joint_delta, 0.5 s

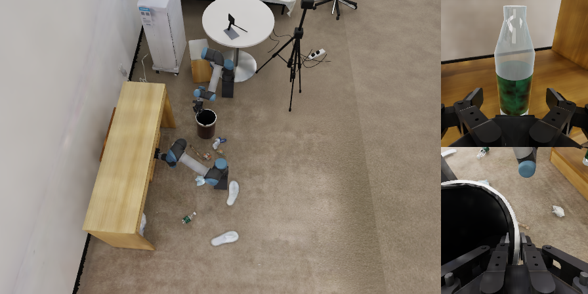R joints -287 -122 -95 -188 -94 -174, 297 -20 363, 14 70 -70, 94 -31 -12, 11. L joints 153 -14 88 -234 -84 -2, 774 396 211, 88 -32 -34, -34 -94 0, 85. Camera -81 1750 3136, 3 -45 -89, -100 -7 0

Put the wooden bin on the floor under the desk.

R501497501502501501489 L492486518508502498501
